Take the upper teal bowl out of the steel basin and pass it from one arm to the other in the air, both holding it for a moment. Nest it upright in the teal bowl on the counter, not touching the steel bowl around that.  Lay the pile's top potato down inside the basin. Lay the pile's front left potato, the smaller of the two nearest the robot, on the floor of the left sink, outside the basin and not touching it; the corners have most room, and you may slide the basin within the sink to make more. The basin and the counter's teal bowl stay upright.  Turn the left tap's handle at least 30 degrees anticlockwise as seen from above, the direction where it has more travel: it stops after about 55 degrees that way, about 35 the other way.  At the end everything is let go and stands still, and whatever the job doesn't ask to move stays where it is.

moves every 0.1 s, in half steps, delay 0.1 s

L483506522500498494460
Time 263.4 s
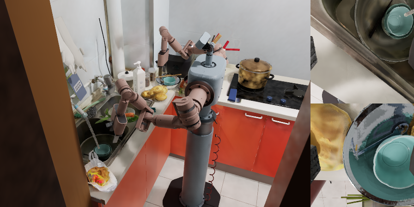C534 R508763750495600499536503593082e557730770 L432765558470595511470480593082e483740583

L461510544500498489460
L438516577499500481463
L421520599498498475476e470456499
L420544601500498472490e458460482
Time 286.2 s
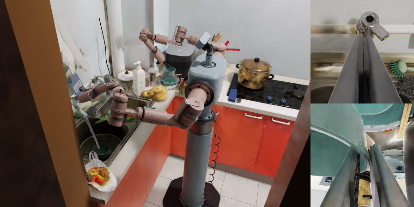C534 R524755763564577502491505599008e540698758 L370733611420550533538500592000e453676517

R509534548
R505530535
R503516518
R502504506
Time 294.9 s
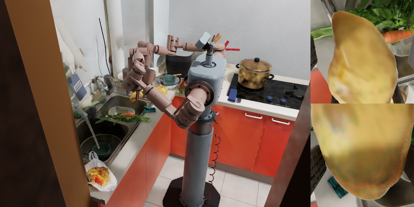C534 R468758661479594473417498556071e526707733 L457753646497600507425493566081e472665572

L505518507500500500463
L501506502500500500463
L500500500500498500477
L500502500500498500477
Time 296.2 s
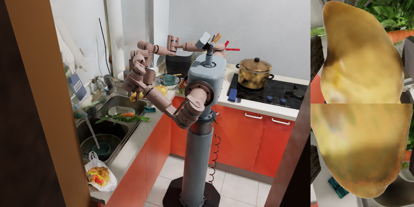C534 R468758661480594472417499556082e526707733 L457757647497600507425493565069e472667573

hold
hold
R520498518 L481498480
R538494536 L461496462
R551496557502514499500 L442496435
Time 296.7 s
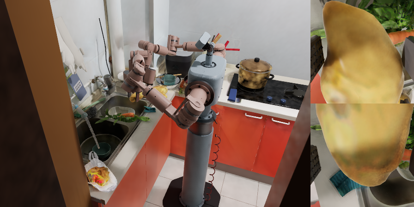C534 R471757664479594472417498556082e528708737 L455757644498600507425494566069e469667569

R558500565502530499500 L433500415
R564508573502546499500 L426504396
R566512579501556497500 L422506387
R567512581502558499500 L421506383
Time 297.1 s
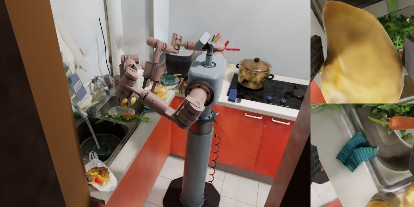C534 R483757676474594479436500577082e534709748 L442757627497600506425494566069e462667555

R567512581502560499500 L422508382
R569512580502560499500 L421514383
R569514580501560497500 L420522386
R565512575501556497500 L421538390494508500490
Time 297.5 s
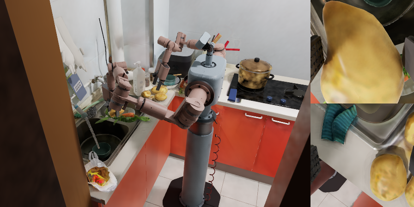C534 R499761693469595493483502599082e544699760 L424760601497600507426493566069e455671535

R561506577504552499500e601198532 L421550394487522501490e488532466
R542498567505542502500e587244486 L424572412479536502490
R528494558505532502500e568316460 L426590424474548504490
R513492532505514502500 L437608441469554504490
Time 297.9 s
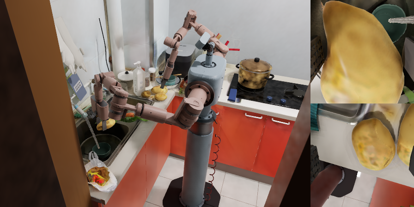C534 R508762703470595502511502599082e557665764 L409771583496600496443501582069e453678530

R502494510 L446616453468554502490
Re501496497 L467626470481532501490
L479634480492510501490
L491626489
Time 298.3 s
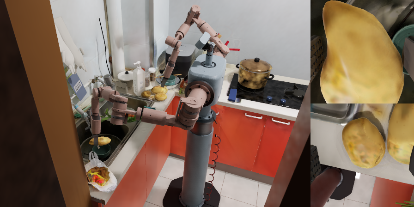C534 R509762706469595505515500599082e561655761 L399795574491598482469515594069e451693540

L500616494
L504582499
Re504484490 L504554499
Re504484490 L502524499
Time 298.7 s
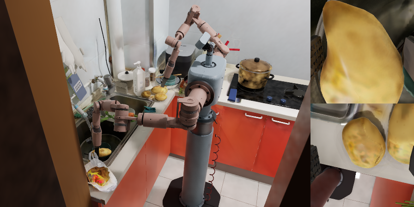C534 R509762706469595504515500599082e561654761 L399815573491598481470516594069e451706543

L500508500
hold
hold
hold
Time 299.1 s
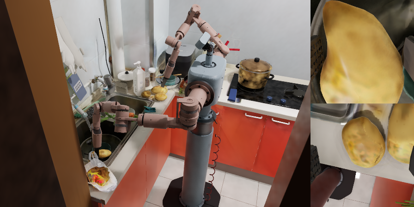C534 R510762706469595505515500599082e561653760 L399817573491598481470516594069e452708544

hold
R490518497501488491500 L501522502
R481534495502476484500 L504546505
R469554493501464476500 L507554506
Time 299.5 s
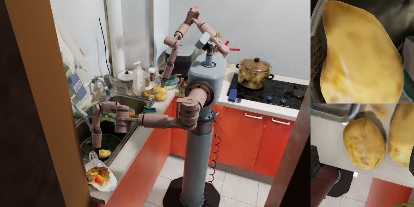C534 R508763705472596503508499600082e559656760 L398820573490598481470515594069e452710545

R463568489500454468500 L504550505
R465572488502458467500 L502542506
R469568487501460470500 L502538506
R478560489501474480500 L500532506
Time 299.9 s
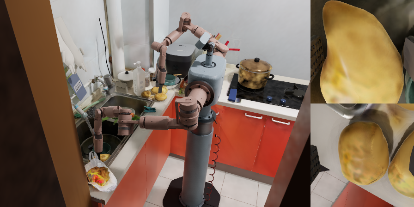C534 R500776705493600500474498597082e547669757 L399829574491598481470516594069e454718550

R489554494500490489500 L499526509
R497550497500496496500 L500524511
R499550498 L500524511
R502544499e491538504 L503516507502498499514
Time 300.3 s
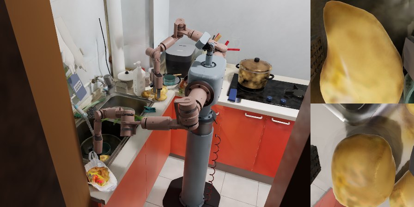C534 R498787703500600500466500594082e540679754 L398834576490598481471516594069e457724555

R502540499e493538505 L504508505502498499509
R501524497500500500468 L503504501e505506507
R502508499500500500468
R500500500500500500478
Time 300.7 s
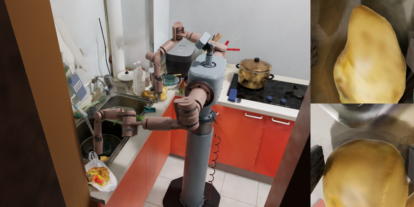C534 R498793703500600500466500594072e539684754 L398835576491598481470515594078e459726557

R498500501500500500478
R500500500500500500478
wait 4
R499476498 L496474501
R500450496 L492450501
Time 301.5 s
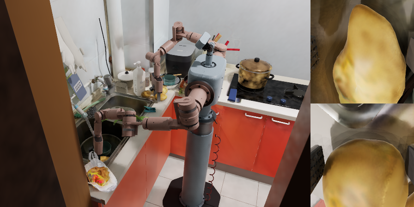C534 R498793703500600500466500594072e539683754 L399835577491598481470515594077e459725556

R490418487 L479440506499500509500
R484398481 L470444512499498518500
R453402459 L463466526497502540485
R428414439e464486432 L455486533493500559485
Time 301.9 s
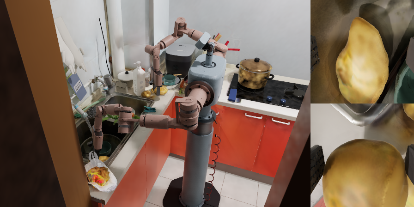C534 R495776700501600500467500594072e539676750 L394825579481596480466512593073e455716553

R417426423e452500412 L459498532492506561493
R417434417 L457502532490506560500
R437456428497522499490 L454512519491508536500
R455472441495544498490 L450522505495508515500
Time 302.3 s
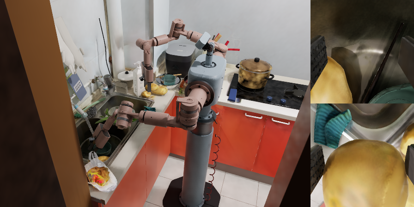C534 R479762686500600500470500595072e531674734 L385825586444579476463501593063e456712557

R471484455493562494490 L451518490
R480490467493574494490 L460512486
R484494470493576494490 L465508484
R484496472493576494490e490524485 L466504486
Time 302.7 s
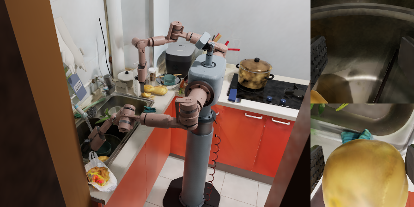C534 R473758678502600494519505598072e528675724 L375827584440576476464501593062e458720560

R486498471493576494490e490526491 L464500486
R488500470491576493490 L466500486
R487500473491576493490 L466502486
R487500473491578495490 L466502486
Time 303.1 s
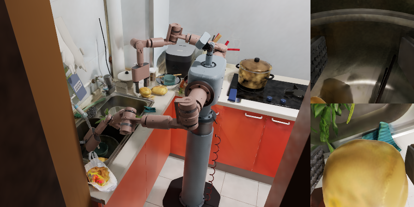C534 R470758673501599488571508570072e526679722 L368827580440576476464501593062e460725560

R489500472493576494490 L469502487
R490500474493574494490 L471502488
R487502473494576496490e498512505 L485504495e531544522
R488502475494574496490e498514505 L500506500
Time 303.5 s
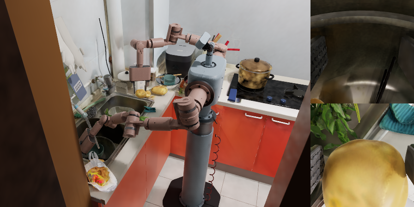C534 R467758666497598483598506517072e526679722 L361827577439576476464501593062e464733563

R490500476492562497490 L503504503
R493500481494552496490
R495500487497536497490
R497500493497520499490
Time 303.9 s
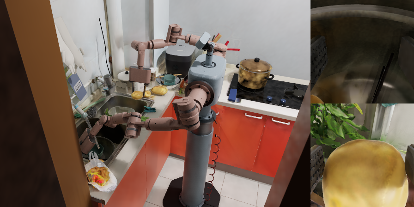C534 R465758662492598481596503472072e526681722 L361828578440576476464500593062e466735564

R497500497500510500490
hold
hold
hold
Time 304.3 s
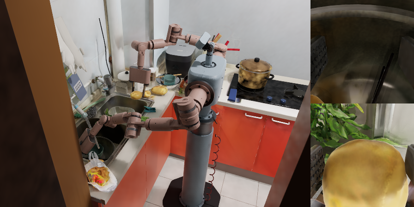C534 R465758662491598481594502465072e526680722 L361828578440576476464500593062e465735564

hold
L513486501
L519480505
L519454505
L546438512501504497500
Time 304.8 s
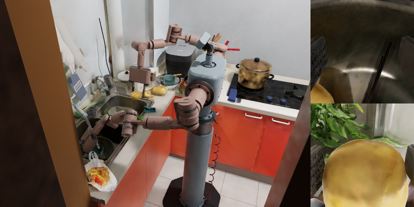C534 R465758662490598481594502465072e526680722 L365826579440577476464500593062e459725558

L563420518502508495500
L572402523510518481520
L583396529515526468520
L584390531519526467507
